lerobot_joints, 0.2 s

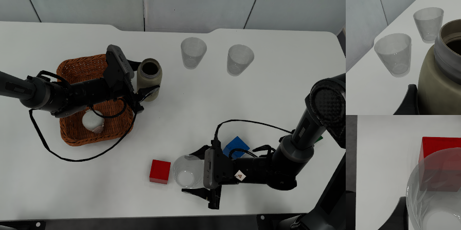R joints 21 114 -8 -49 -62 -18, 148 -88 62, 12 81 -57, 99 -14 1, 79. L joints -22 117 -48 45 -54 -8, 381 16 153, 51 -81 -30, -86 -47 -18, 66. Camera -18 3 701, 46 -8 -88, -3 -100 7
{"right_j1.pos": 20.8, "right_j2.pos": 114.4, "right_j3.pos": -8.5, "right_j4.pos": -49.3, "right_j5.pos": -61.7, "right_j6.pos": -18.1, "right_grip.pos": 79, "left_j1.pos": -22.5, "left_j2.pos": 117.4, "left_j3.pos": -47.7, "left_j4.pos": 45.2, "left_j5.pos": -54.2, "left_j6.pos": -8.1, "left_grip.pos": 66}

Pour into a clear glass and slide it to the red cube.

{"right_j1.pos": 20.8, "right_j2.pos": 114.4, "right_j3.pos": -8.5, "right_j4.pos": -49.3, "right_j5.pos": -61.7, "right_j6.pos": -18.1, "right_grip.pos": 45, "left_j1.pos": -22.5, "left_j2.pos": 117.4, "left_j3.pos": -47.7, "left_j4.pos": 45.2, "left_j5.pos": -54.2, "left_j6.pos": -8.1, "left_grip.pos": 25}
